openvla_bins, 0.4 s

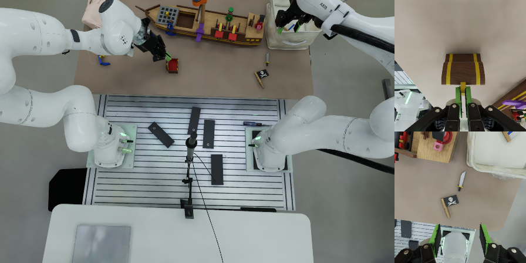R 363 -412 883, -1 25 97, 99 -14 5, 62. L -141 -350 1029, 48 24 85, 2 -97 26, 8. Camera 1003, 1 -25 -97

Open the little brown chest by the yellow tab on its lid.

128 128 128 128 128 128 183 120 129 128 128 160 120 0
